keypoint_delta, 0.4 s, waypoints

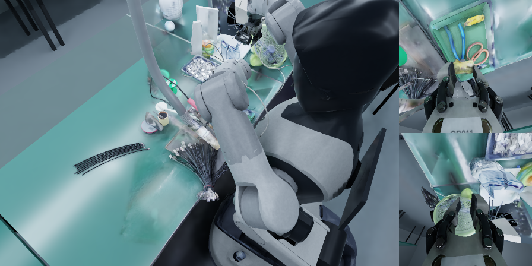R 242 752 1036, 0 100 0, -77 0 64, 20. L 113 849 724, -4 97 23, 81 -11 58, 41. Camera 950, 0 83 56, 100 1 0

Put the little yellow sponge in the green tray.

R500500500497500503504500497 L501535552482502487522497514
